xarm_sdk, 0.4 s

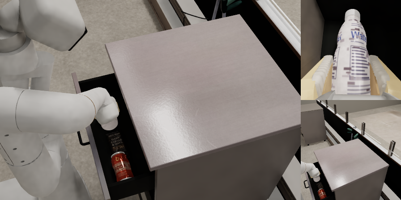R 264 111 -185, 8 58 -81, 100 -5 7, 67. Camera 111 -797 1018, 22 58 -78, 93 -36 0
arm.set_servo_cartesian([264.5, 110.7, -184.8, 175.1, -35.7, 90.2])
arm.set_gripper_position(339)

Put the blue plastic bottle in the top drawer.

arm.set_servo_cartesian([265.2, 110.6, -194.3, 175.2, -35.8, 90.1])
arm.set_gripper_position(283)
